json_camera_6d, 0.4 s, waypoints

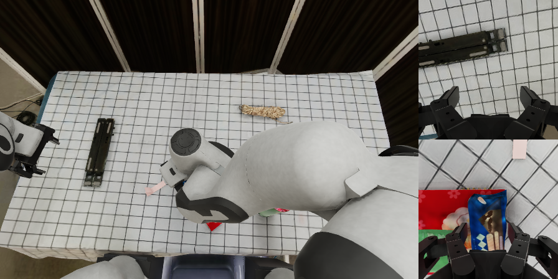R -52 124 821, 0 37 93, -57 -76 30, 59. L -479 52 703, 0 36 93, -23 91 -35, 85. Camera 838, 0 -37 -93
{"right": {"position": [-0.052, 0.124, 0.821], "rotation": [-0.821, 0.532, -0.210, -0.571, -0.763, 0.301], "gripper": 0.059}, "left": {"position": [-0.479, 0.052, 0.703], "rotation": [0.973, 0.213, -0.085, -0.230, 0.907, -0.352], "gripper": 0.085}}

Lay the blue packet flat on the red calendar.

{"right": {"position": [-0.050, 0.116, 0.800], "rotation": [-0.816, 0.537, -0.211, -0.577, -0.759, 0.300], "gripper": 0.062}, "left": {"position": [-0.479, 0.052, 0.703], "rotation": [0.973, 0.216, -0.086, -0.232, 0.906, -0.353], "gripper": 0.085}}
